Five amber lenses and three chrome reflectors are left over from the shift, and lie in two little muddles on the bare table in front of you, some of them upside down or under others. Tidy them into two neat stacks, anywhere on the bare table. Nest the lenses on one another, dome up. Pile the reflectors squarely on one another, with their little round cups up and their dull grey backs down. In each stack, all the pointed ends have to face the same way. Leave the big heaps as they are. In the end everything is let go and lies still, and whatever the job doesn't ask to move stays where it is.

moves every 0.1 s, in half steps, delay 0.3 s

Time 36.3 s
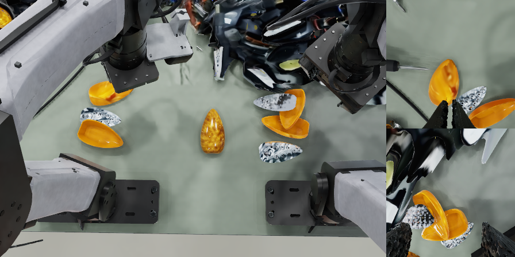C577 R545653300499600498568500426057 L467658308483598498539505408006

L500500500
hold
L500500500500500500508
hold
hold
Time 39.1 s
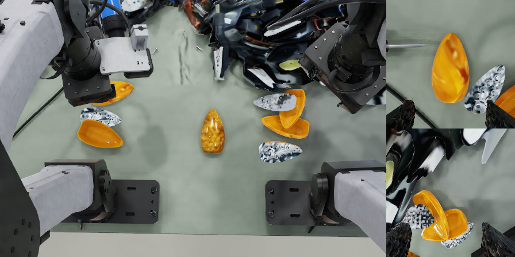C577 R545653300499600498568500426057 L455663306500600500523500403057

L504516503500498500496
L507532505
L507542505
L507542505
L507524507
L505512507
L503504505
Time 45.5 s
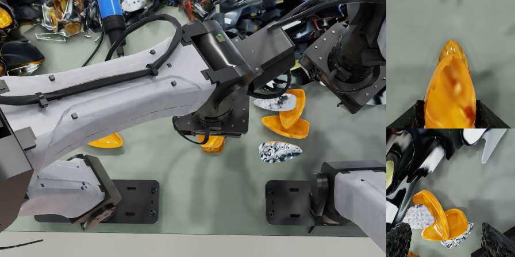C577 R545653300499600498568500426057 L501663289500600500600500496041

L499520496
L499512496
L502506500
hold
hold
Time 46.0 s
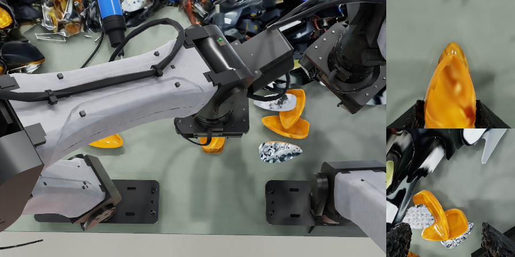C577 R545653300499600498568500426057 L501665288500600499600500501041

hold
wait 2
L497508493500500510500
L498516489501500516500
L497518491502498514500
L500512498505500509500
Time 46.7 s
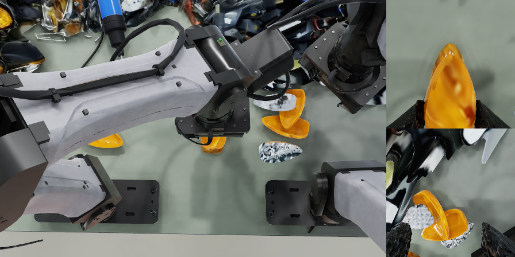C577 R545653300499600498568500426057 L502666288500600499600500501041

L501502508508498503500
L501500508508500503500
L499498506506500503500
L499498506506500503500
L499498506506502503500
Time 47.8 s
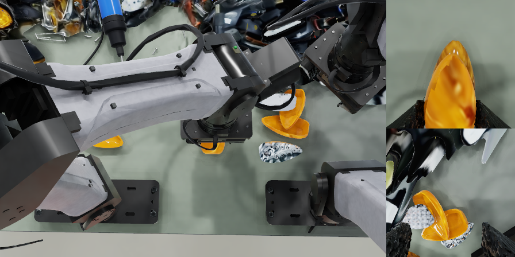C577 R545653300499600498568500426057 L501669287494600498600506502041

L500514502
L500510502
L500506500
L500504500
L500504500
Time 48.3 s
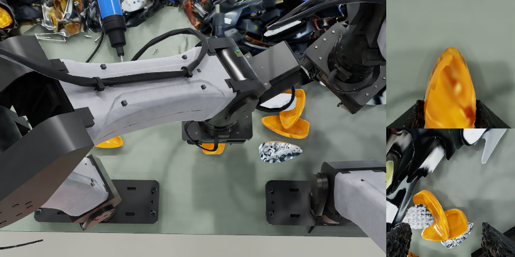C577 R545653300499600498568500426057 L501672287494600498600506502041

L500506500
L500504500
L500504500
L500504500
L500504500500500500517
L498504500500500500517
L498502500500500502510
hold
L500496500
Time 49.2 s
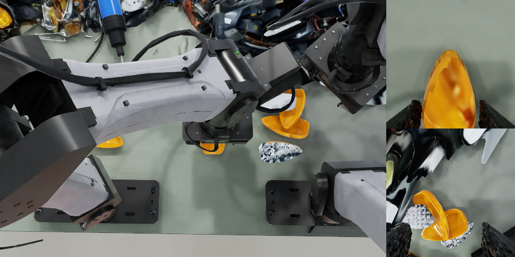C577 R545653300499600498568500426057 L502673287494600499600506502052

L500496500
L500492500
L500488500
L500470500
L500452500
L490428500498492500500
L479410503496486497500
L425416499489456494500
L375432497481428495500
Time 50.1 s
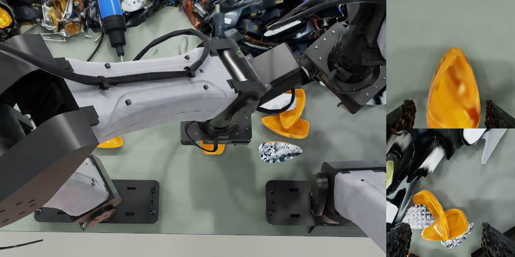C577 R545653300499600498568500426057 L501671287492600498600508502057

L340450487473410489500
L333466467468408488500
L342472461469412480500
L357472461474420473500
L369476461485428467500
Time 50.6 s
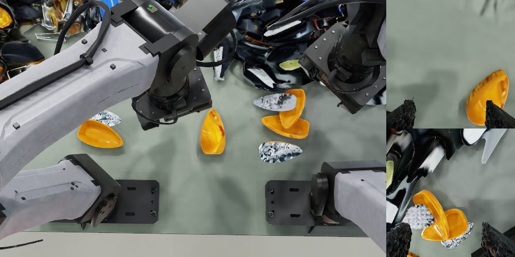C577 R545653300499600498568500426057 L483658293500600496591502542057

L382478464494436464500
L424492473501458468500
L456506484505476472500
L494524499508498479500
L511542504511504486500
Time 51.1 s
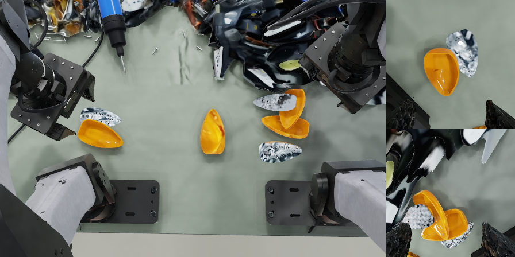C577 R545653300499600498568500426057 L448655290518598493540500592057

L517536507510506490500
L514520511512506492500
L507502517511504494500
L508500514511504494500
L511498508509504493500
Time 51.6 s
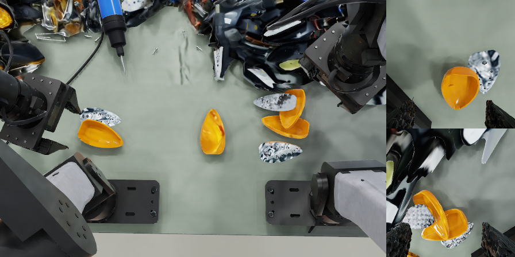C577 R545653300499600498568500426057 L445661287526596493532499595057

L511498508507504493500
L511498504505504493500
L508498503505502495500
L504500501
hold
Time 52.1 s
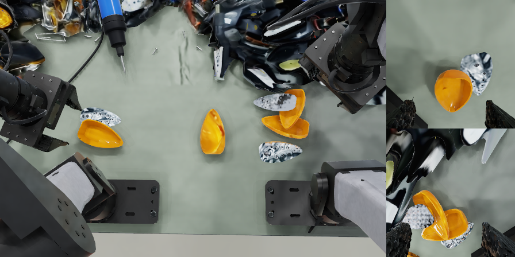C577 R545653300499600498568500426057 L445661288527596496533495594057

hold
hold
hold
L502512500
L506524501
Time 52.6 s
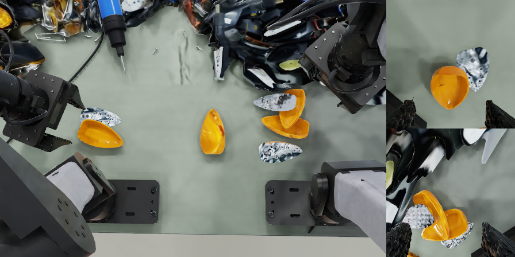C577 R545653300499600498568500426057 L446661289529596497535493594057

L508530501
L508530503
L507532507
L509534506
L507530507
L505524507
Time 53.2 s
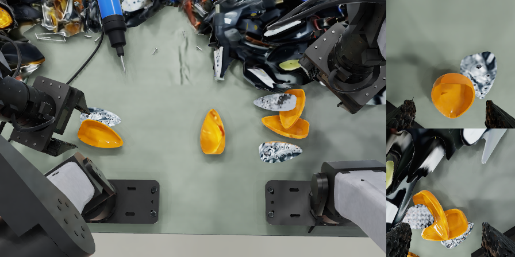C577 R545653300499600498568500426057 L447665288529596497535492593057

L503514509498494500495
L501508506498494500495
L501504504496496499495
L502504502496496499495
L502504500496496499495
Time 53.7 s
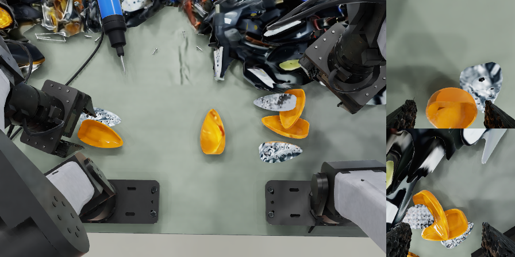C577 R545653300499600498568500426057 L449670288529596498536492593054

L502502500496496499495
L502502500496496499495
L502500500498498500495
L500500500500498500495
L500500500500500500495
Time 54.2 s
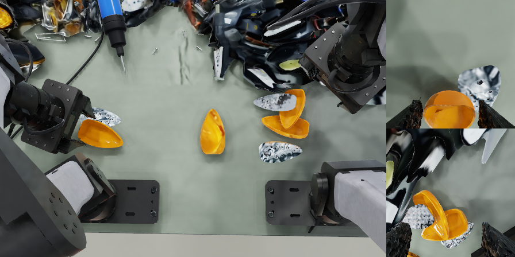C577 R545653300499600498568500426057 L449671288529596498535492593046

L500500500500500500495
L500500500500500500495
L500500500500500500495
R483492505497460520500 L500492500500500500508
R464482510493420539500 L500484500
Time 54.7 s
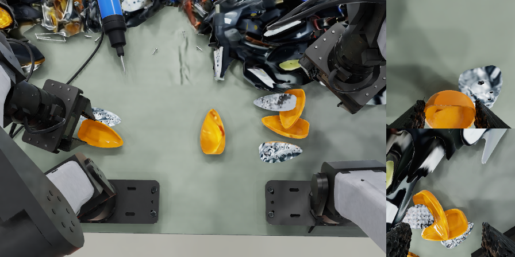C577 R545653300499600498568500426057 L449671288529596497534493594040

R449474516500388559500 L508456503507510497500
R438466516508372570500 L515428507513520494500
R431464510521366579500 L545410522539556484500
R426460507532364585500 L574408529559592476500
R422458507549370590500 L597418527573616468500
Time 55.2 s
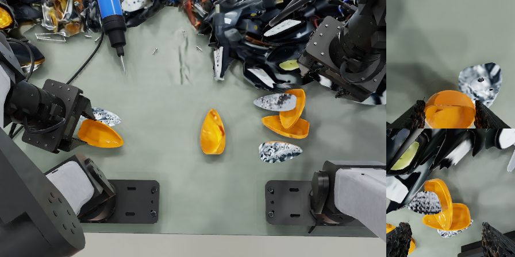C577 R542651302484598494587511452057 L449669289530595498534492594040

R421454509561378594500 L602420530581624467500
R421448511577388596500 L601418536591624467500
R422444515589398598500 L602416542599624468500
R422442519603412597500 L602412544607622468500
R422440519611424596500 L601410548613618467500
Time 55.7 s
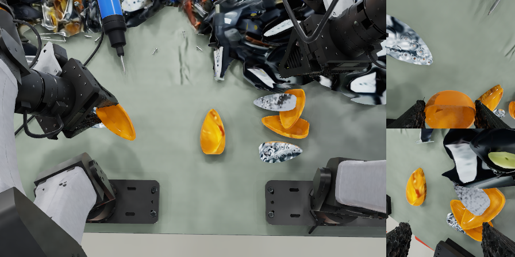C577 R531647305447583485579555528057 L462656294545589511573457553040

R420440519626438593500 L598408555624612465500
R418440518634452592500 L595408561628608461500
R424442519611470574500 L595408563633602456500
R431444525588486556500 L597404563638598453500
R451456524557496536500 L599400564643592446500
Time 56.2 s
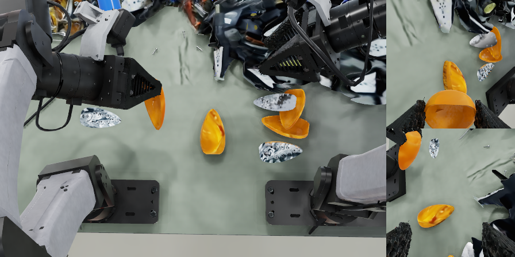C577 R518641308416553491517543589057 L481645299571569512568436464040

R473462518536502526500 L599396562646588440500
R489472516521504520500 L566414550612560450500
R492480511511504516500 L536434537579534465500
R493484505508502514500 L514450523551516476500
R495484503506502511500 L509460516533510483500
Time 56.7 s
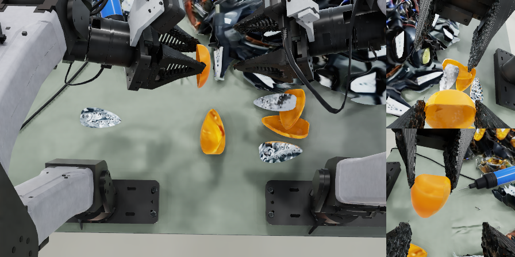C577 R509636310406534498500505600057 L499635308592540500512472405040

R496486501505502509500 L506466513524506488500
R498490502503502507500 L506468513520504489500
R498494500 L504474511515504493500
L503482507509502495500
L502490502
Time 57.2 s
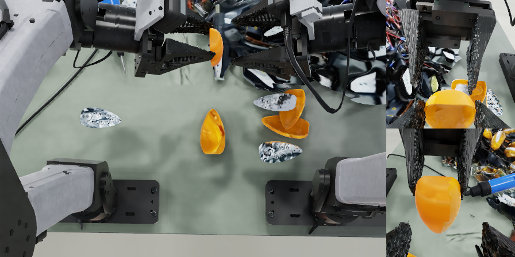C577 R508634311404529500501502600057 L502631310595532499501492400040

hold
hold
hold
R490504500
R480504501500498498500
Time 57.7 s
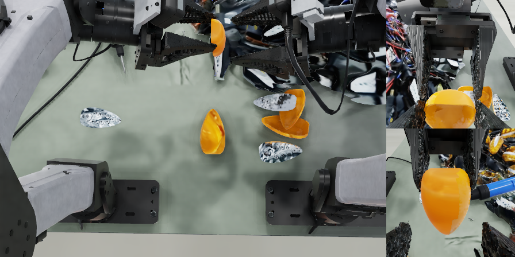C577 R508633311404527501502501600057 L502627312596528499500499400040

R471502501502498500500
R470502507
R478502510
R483500513498502500500
R489498514498502500495
R494498511498502500495
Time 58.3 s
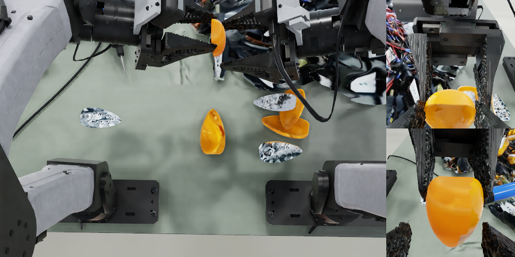C577 R504634310404528500499498600057 L502627312596528499499499400040

R497500508498502500495
R499500506498500500495
R497500504498500500495
R497500504498500500495
R497500504498500500495
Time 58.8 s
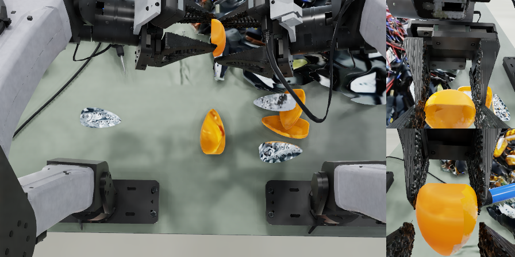C577 R502634311404528501500498600051 L502627311596528499500499400040

R499500504500500500495
R499500504500500500495
R500500502500500500495
R500500502500500500495
R500500502500500500495
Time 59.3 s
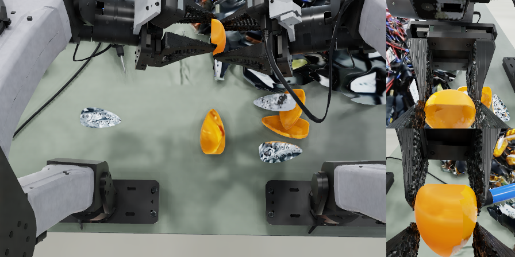C577 R502634311404528500500499600043 L502627311596528499500499400040

R500500502500500500495
R500500502500500500495
R500500502500500500508
hold
hold
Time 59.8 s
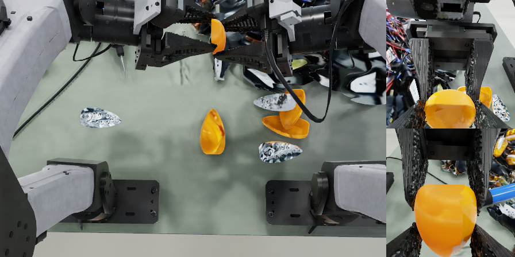C577 R502634311404528500500499600040 L502627311596528499500499400041

hold
L500502500500500500526
L500502500500500500526
L500502500500500500514
hold
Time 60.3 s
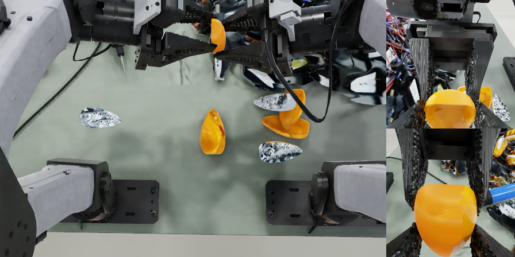C577 R502634311404528500500499600040 L502627312596528499500499400046

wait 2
R504498501 L496500497
R506498501 L494500499
R531504499500500486500 L470506499500500514500
R556512495498500473500 L445512501502500527500
R545530473511472447500 L414534491476492559500
R520548441518440428500 L397556474451486583500
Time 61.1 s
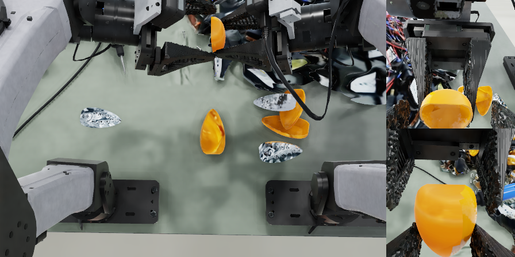C577 R502634312404528500500498600040 L502628311596529499500499400066

R498560416529414416500 L386576454434472602500
R501566409534404410500 L375586446428458611500
R515570415542406410500 L367586447435440617500
R523570425550406411500 L360578454447426621500
R530566434561408415500 L355576457465414620500
